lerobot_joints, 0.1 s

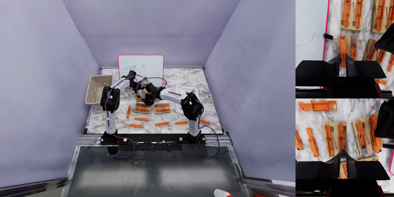R joints 46 113 82 -31 -18 -32, 291 42 59, 9 53 -84, 99 -15 1, 19. L joints -17 120 90 -38 40 55, 412 87 59, 7 -69 -72, -99 -14 4, 18. Camera -169 40 957, 49 0 -87, -1 -100 0
{"right_j1.pos": 45.7, "right_j2.pos": 113.1, "right_j3.pos": 82.0, "right_j4.pos": -30.9, "right_j5.pos": -17.5, "right_j6.pos": -31.6, "right_grip.pos": 22, "left_j1.pos": -17.3, "left_j2.pos": 119.7, "left_j3.pos": 89.9, "left_j4.pos": -38.0, "left_j5.pos": 40.2, "left_j6.pos": 55.5, "left_grip.pos": 21}

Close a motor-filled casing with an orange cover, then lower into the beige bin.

{"right_j1.pos": 45.8, "right_j2.pos": 113.6, "right_j3.pos": 81.4, "right_j4.pos": -30.0, "right_j5.pos": -18.6, "right_j6.pos": -32.5, "right_grip.pos": 0, "left_j1.pos": -17.4, "left_j2.pos": 119.6, "left_j3.pos": 90.8, "left_j4.pos": -38.4, "left_j5.pos": 39.9, "left_j6.pos": 55.5, "left_grip.pos": 0}
